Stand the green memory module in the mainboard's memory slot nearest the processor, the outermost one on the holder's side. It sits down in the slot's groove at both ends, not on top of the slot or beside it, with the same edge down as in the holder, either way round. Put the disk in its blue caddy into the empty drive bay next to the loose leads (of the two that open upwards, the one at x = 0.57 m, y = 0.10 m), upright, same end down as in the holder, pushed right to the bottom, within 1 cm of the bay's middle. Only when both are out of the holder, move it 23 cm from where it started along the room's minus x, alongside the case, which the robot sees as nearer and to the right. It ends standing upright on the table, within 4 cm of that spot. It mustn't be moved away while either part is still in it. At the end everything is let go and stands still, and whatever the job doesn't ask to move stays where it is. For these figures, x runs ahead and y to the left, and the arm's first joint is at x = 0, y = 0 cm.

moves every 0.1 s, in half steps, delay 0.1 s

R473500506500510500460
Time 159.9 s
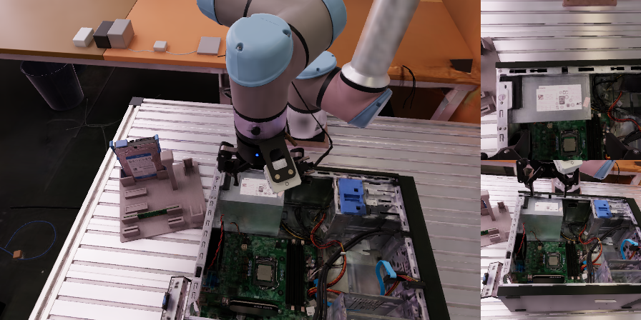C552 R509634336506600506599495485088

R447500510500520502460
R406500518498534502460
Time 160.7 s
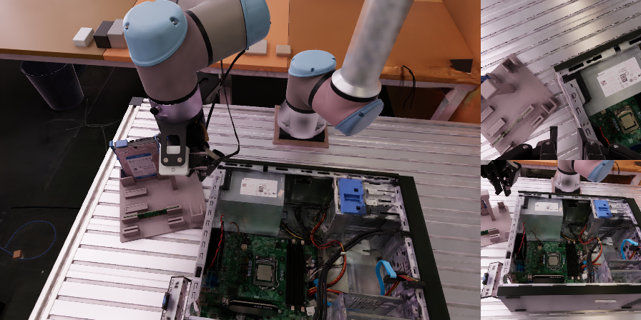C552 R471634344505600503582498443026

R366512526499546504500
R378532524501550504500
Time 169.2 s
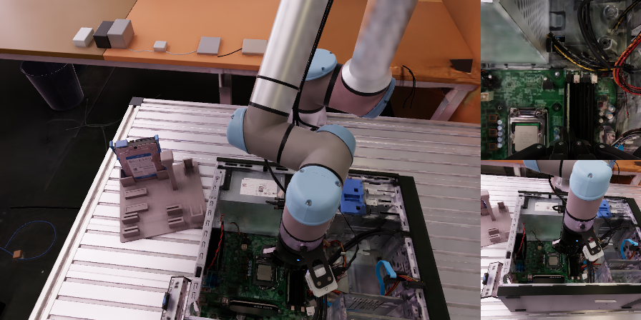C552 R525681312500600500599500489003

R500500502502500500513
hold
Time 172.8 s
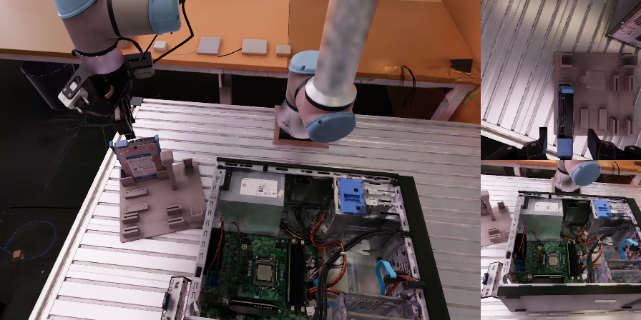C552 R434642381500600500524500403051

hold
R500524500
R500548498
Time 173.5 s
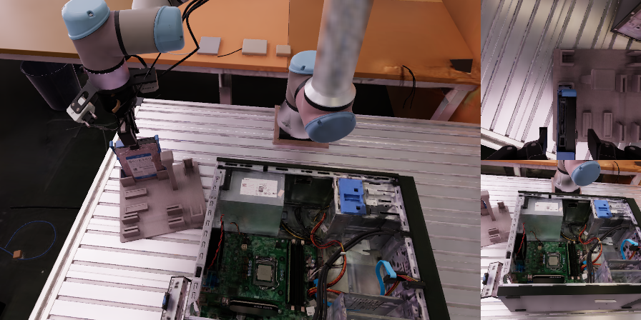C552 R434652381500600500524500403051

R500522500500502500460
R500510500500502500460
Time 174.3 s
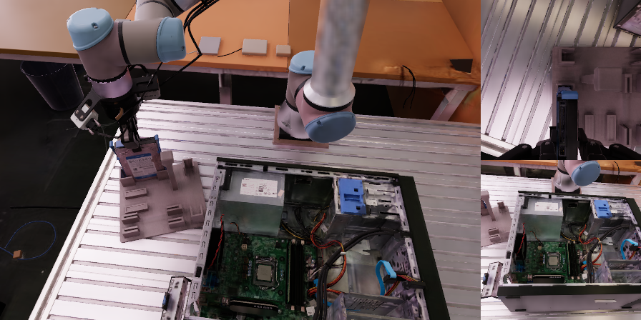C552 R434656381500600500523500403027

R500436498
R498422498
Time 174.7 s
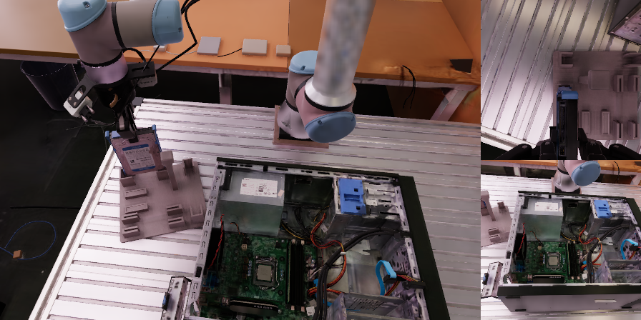C552 R434643381500600500523500403027

R502366498498506502490
R503358495500508500490
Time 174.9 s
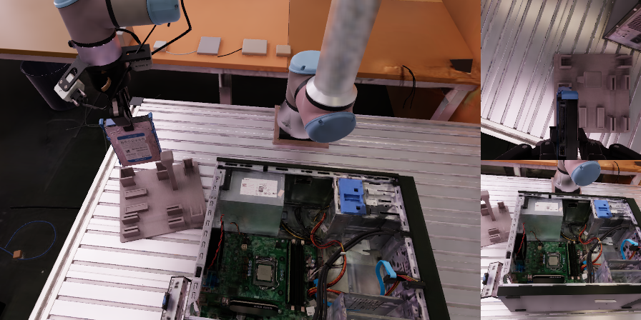C552 R434632381500600500521500402027

R521360481500508500490
R540366468500510500490
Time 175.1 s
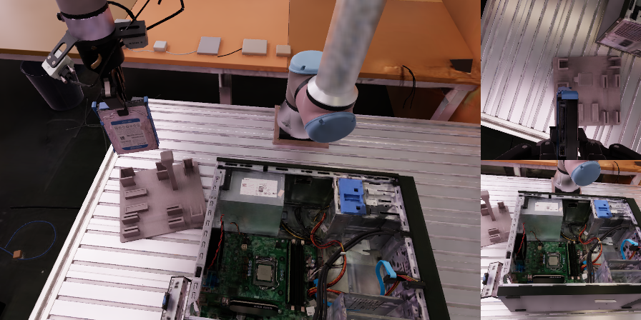C552 R435619380500600500519500402027

R573398445500510502490
R589420430500510500490
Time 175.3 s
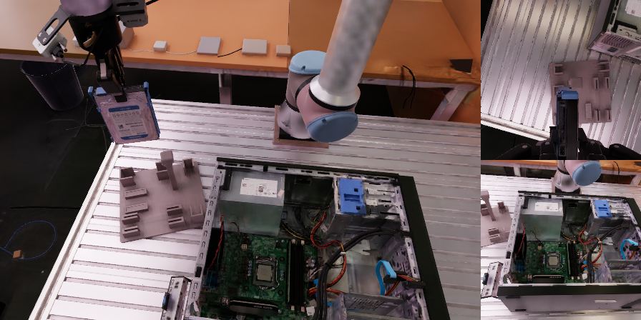C552 R439611377500600500516500401027

R609460417500508500490
R613476415500508500490
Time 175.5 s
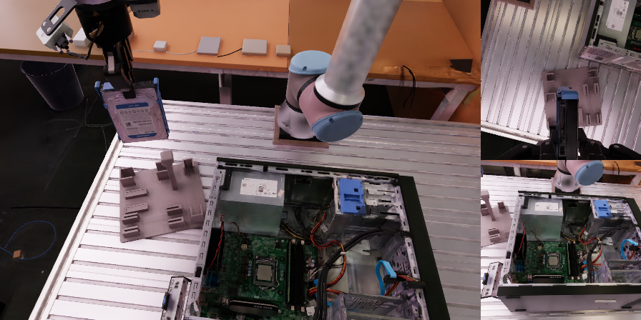C552 R447605371500600500513500401027

R616494412500506502490
R617498414500506500490
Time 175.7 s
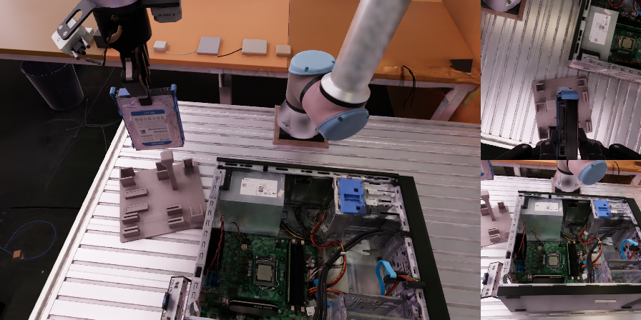C552 R460603361500600500510500401027

R617500414500506500490
R616500412500508500490
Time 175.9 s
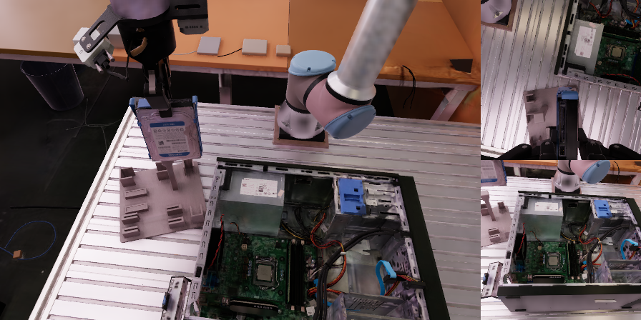C552 R471603353500600500509500400027

R616498412500508500490
R617498414500508500490
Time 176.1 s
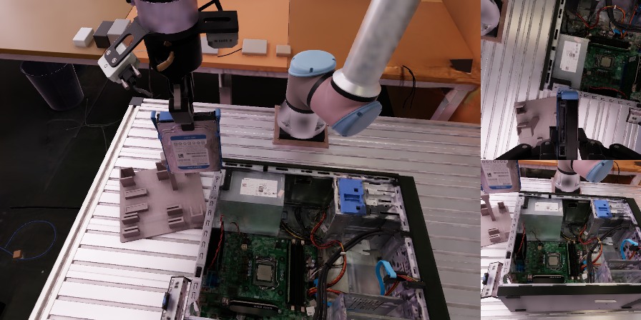C552 R481603345500600501506501400027

R617498414498506500490
R616498412498506500490
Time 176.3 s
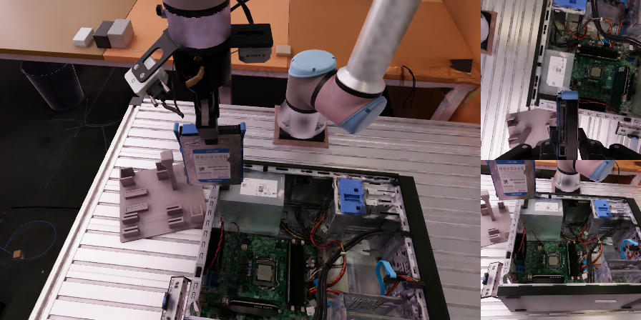C552 R492603338500600501504501400027

R614498410498506500490
R616498410500508500490
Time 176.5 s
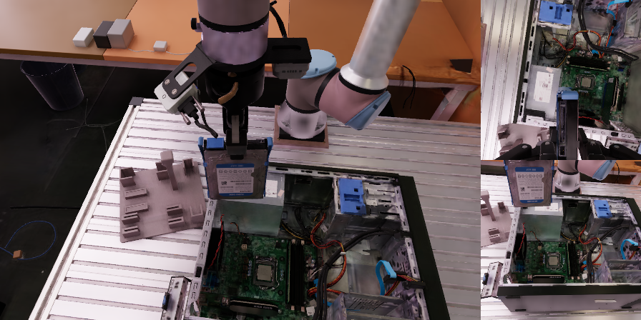C552 R502603330500600500502500400027

R616500412500508500490
R616498412500508500490
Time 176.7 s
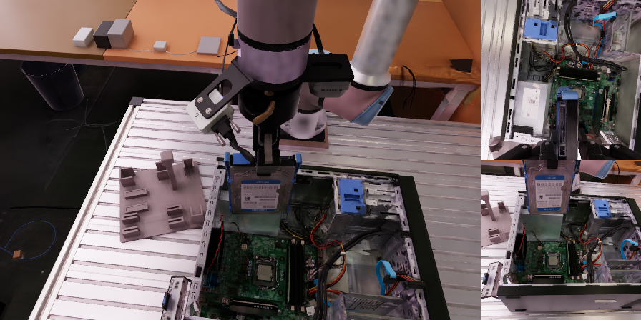C552 R513603322500600500499500400027

R614498412500506500490
R616498412500506502490
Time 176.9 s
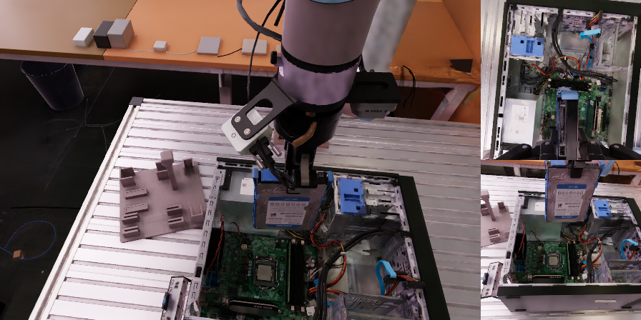C552 R521603316500600500497500400027

R616500412500506502490
R616498412500508500490
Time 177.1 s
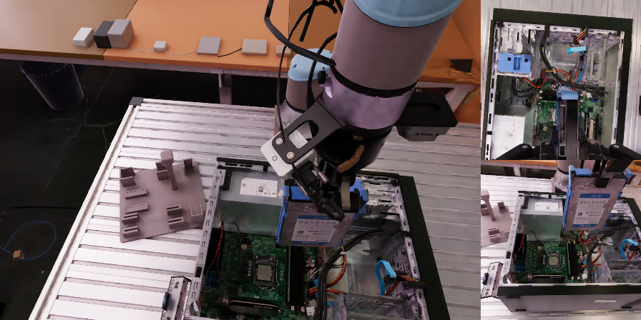C552 R534603306500600500495500400027

R614498412500508500490
R615498414500506500490
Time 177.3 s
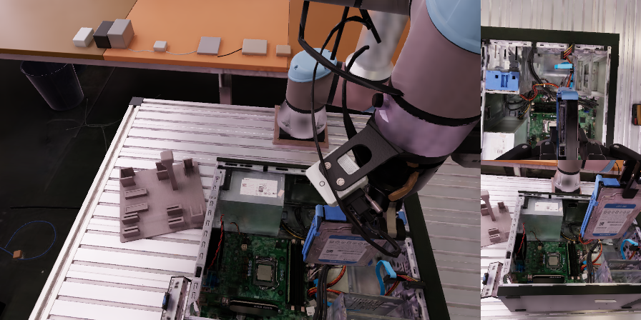C552 R542603300500600500493500400027

R593516430500504500490
R573528445500504500490
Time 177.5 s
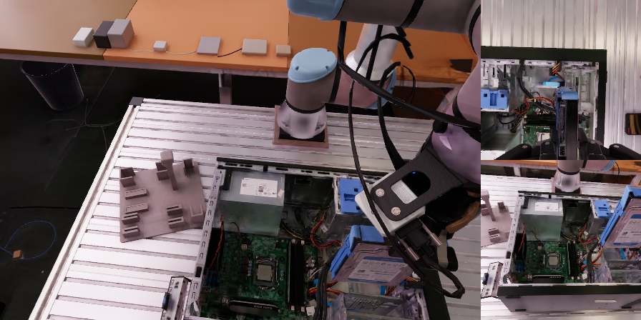C552 R552603293500600501491500400027

R538550470
R522556485
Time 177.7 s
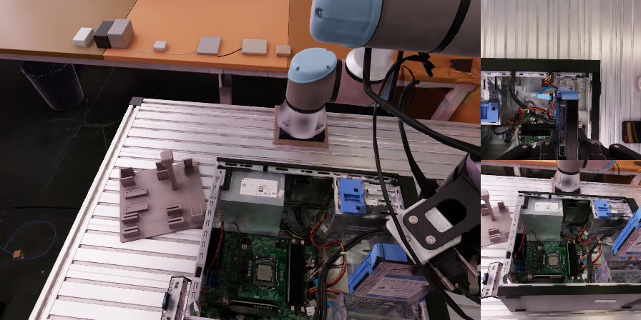C552 R557606288500600501490501400027

R504542497
R504518497
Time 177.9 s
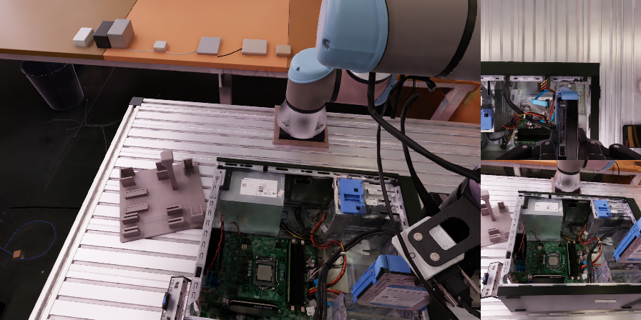C552 R559612287500600501490501401027

hold
hold
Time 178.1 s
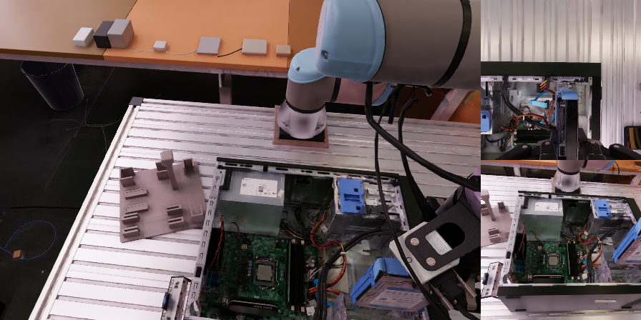C552 R559613287500600501490500401027

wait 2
R500508500
R500516500
R498526502
R498528502
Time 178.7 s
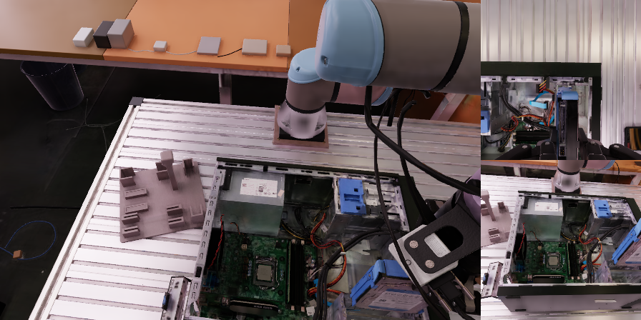C552 R559614287500600500490500401027

R498532502
R500530500
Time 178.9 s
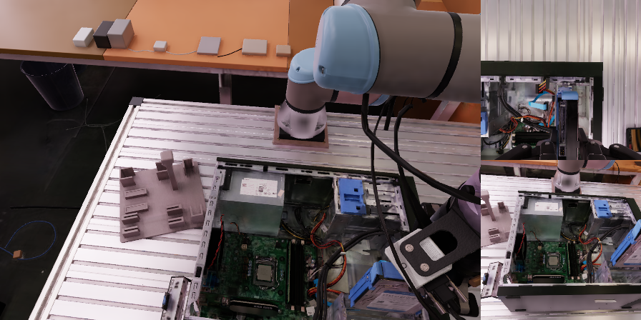C552 R559617287500600500490500401027

R500536500
R500542500
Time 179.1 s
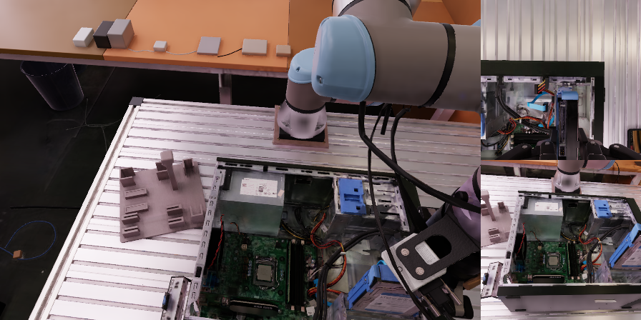C552 R559619287500600500490500401027

R498558502
R498568502
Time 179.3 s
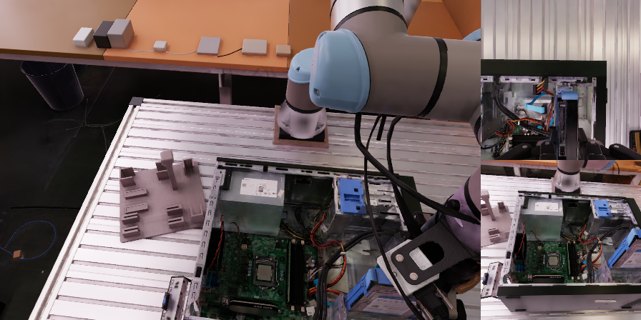C552 R559623287500600500490500401027

R498576502
R500574502
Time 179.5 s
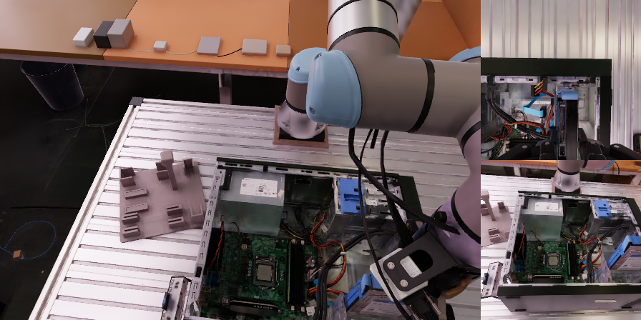C552 R559631287500600500490500401027

R500574502
R500574502
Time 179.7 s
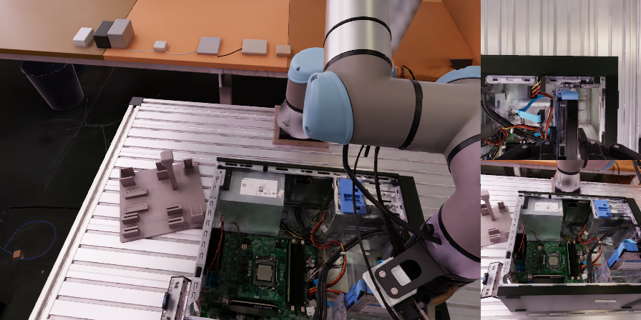C552 R559636288500600500490500401027

R498562502
R498550502
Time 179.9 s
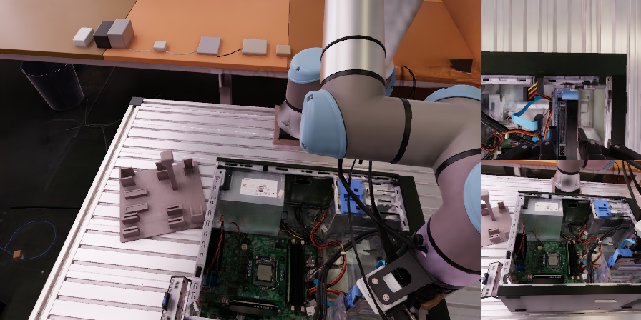C552 R559644288500600500490500401027

R498536500
R500534500
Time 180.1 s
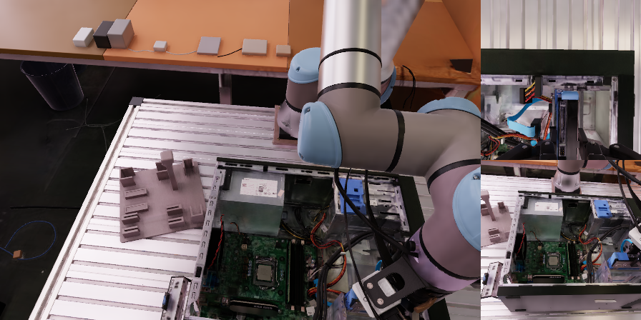C552 R559647288500600500490500401027

R500520500500500500514
R500510502500500500510
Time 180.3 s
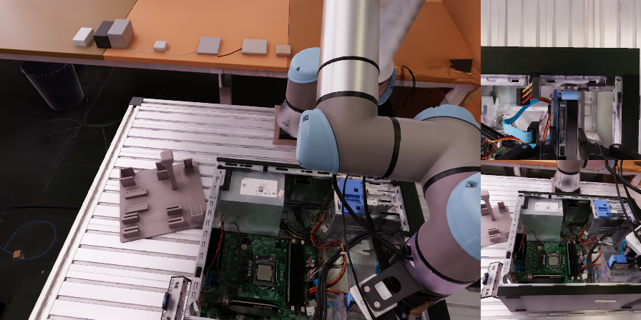C552 R559650288500600500490500401027

R498500502500500500510
hold
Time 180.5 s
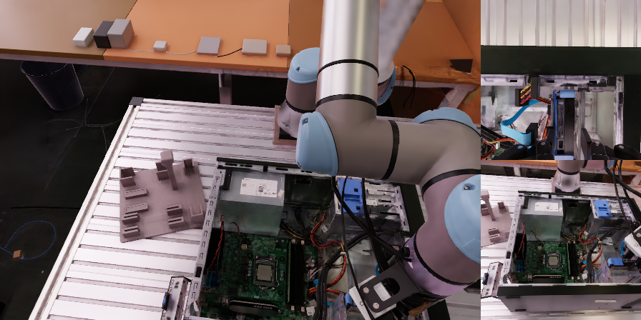C552 R559650288500600500490500401036

hold
hold
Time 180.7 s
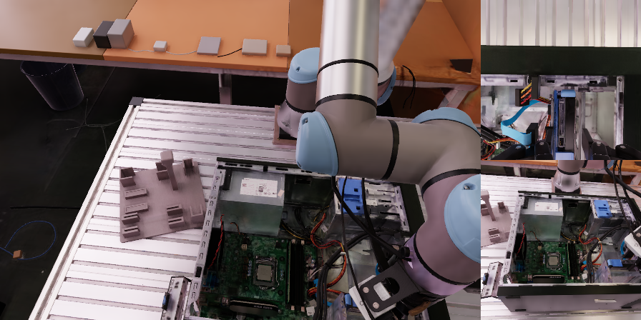C552 R559650288500600500490500401037

hold
R500474500
R500448500500498500500
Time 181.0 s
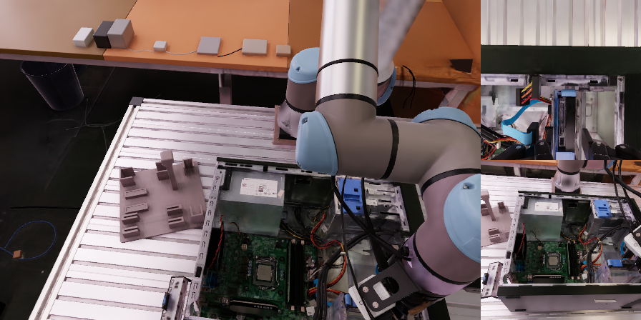C552 R559649288500600501490501401037

R485412510498494500518
R471398522498492500518
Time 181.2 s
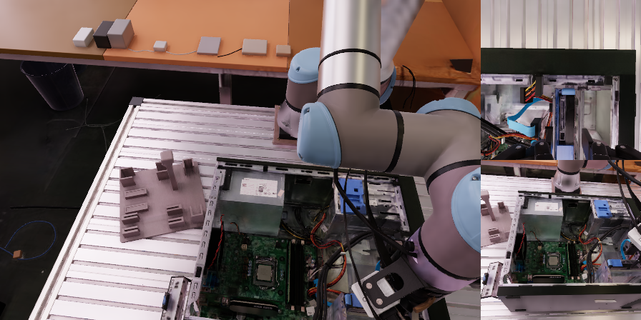C552 R559642288500600501491501400039

R433426552500490500516
R410464572500490500500
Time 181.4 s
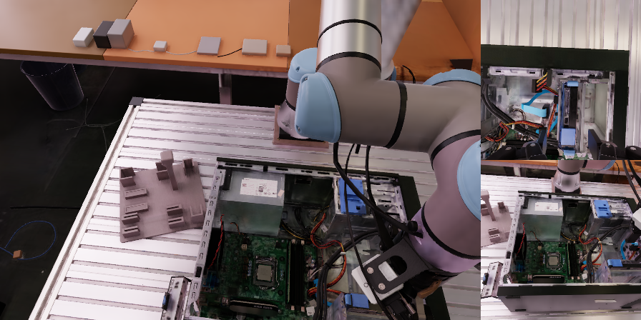C552 R555635291500600500493500400053

R390498589500490500500
R389500587500492500500
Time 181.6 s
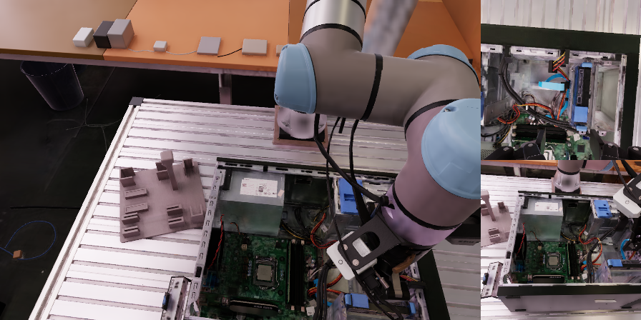C552 R544633300500600500497500400055

R389504587500492500500
R390506589500492500500
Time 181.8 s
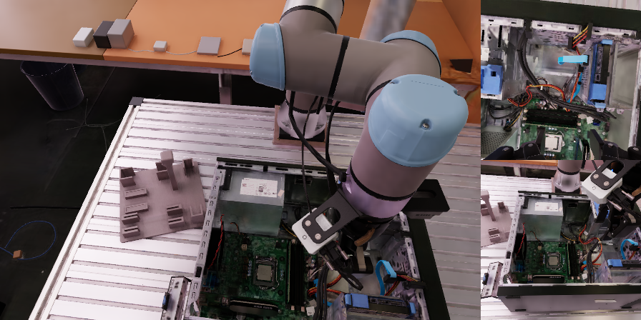C552 R534633308500600501500501400055

R390506591500490500500
R390506589500490500500
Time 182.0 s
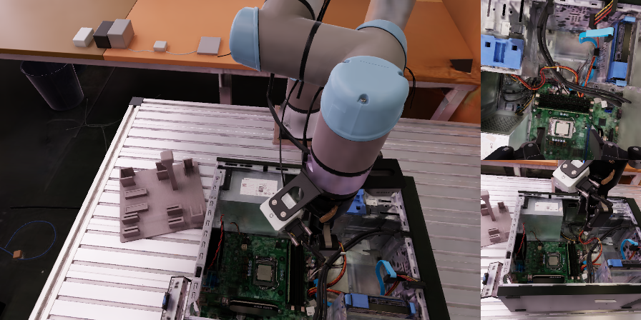C552 R524634316500600500503500400055

R390504589500490500500
R390506589500492500500
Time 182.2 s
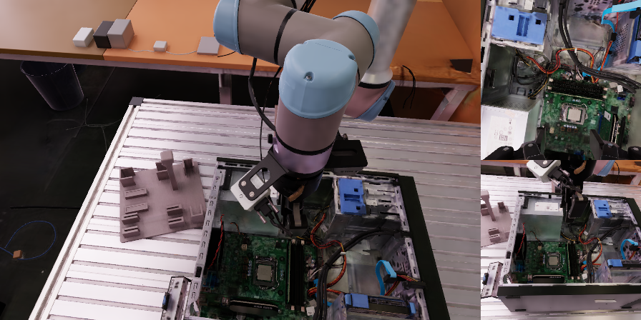C552 R514634324500600501506501400055

R388504589500492500500
R390506589500492500500
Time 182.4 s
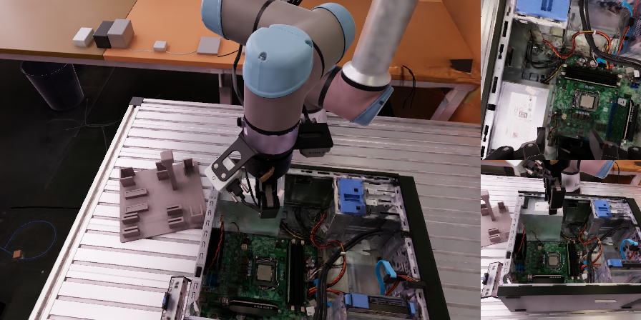C552 R504635332500600501508501400055

R390504589500492500500
R390506589500492500500
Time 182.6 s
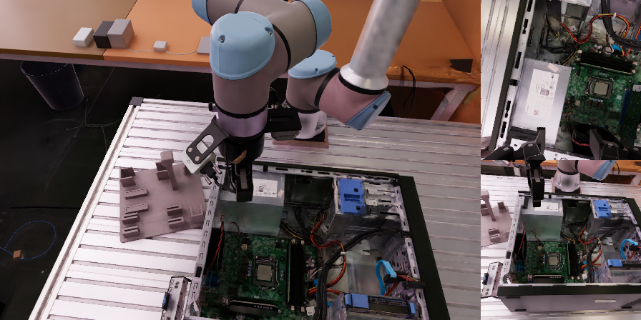C552 R494635340500600501511501401055

R388506589500490500500
R390506591500490500500
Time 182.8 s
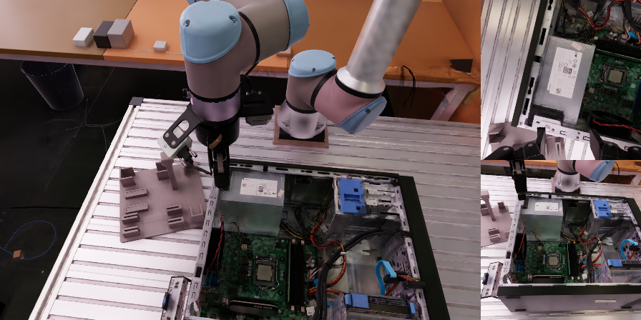C552 R484636348500600501514501401055

R390506589500490500500
R390506589500492500500
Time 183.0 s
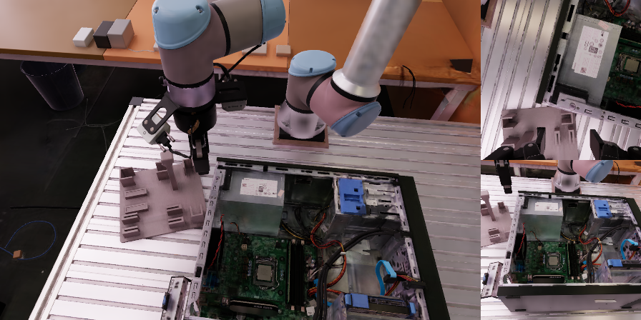C552 R474636357500600501517501401055

R393508584500492498500
R395510582500492500500
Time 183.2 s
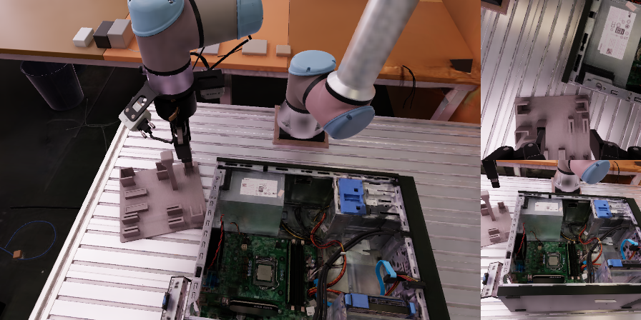C552 R464637365500600501519501402055

R426530557498492500500
R451548538500494500500
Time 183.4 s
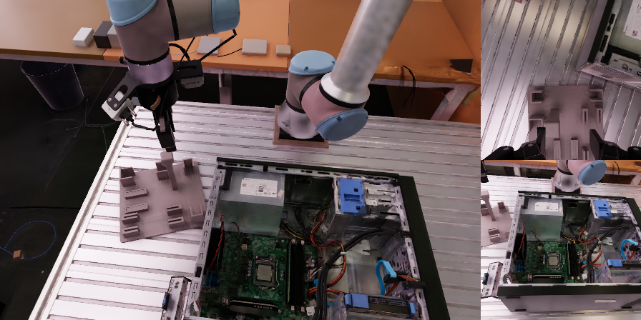C552 R456638371500600500522501402055

R484540513
R493518505
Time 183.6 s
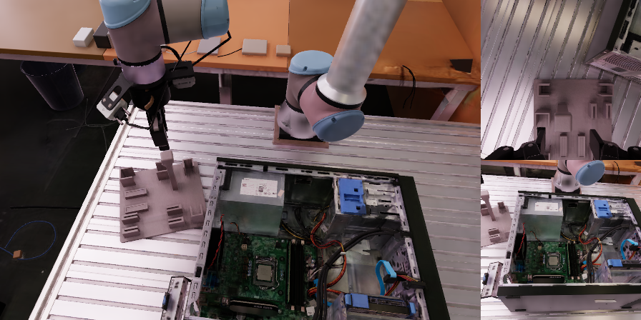C552 R454642373500600500523500403055

hold
hold
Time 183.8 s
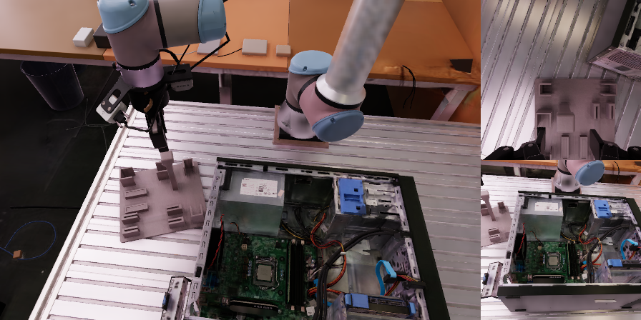C552 R454643373500600501523500403055

R500530500
R500558500498498502500
R500580500
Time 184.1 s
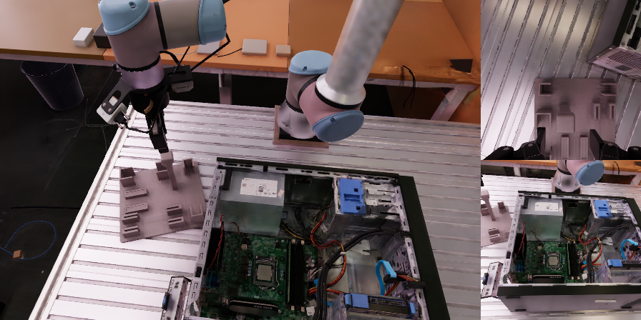C552 R454648373500600500523500403055

R500578500
R500566500
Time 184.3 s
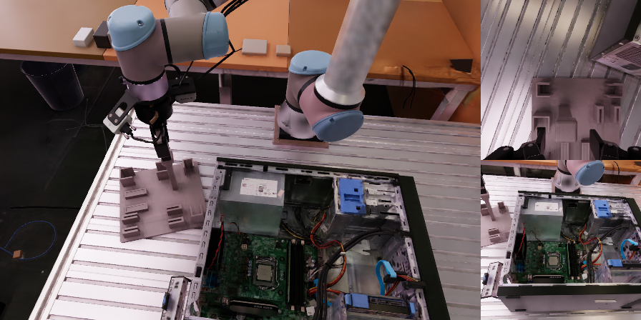C552 R454655373499600500524500403055

R500554500
R500528500500500500460
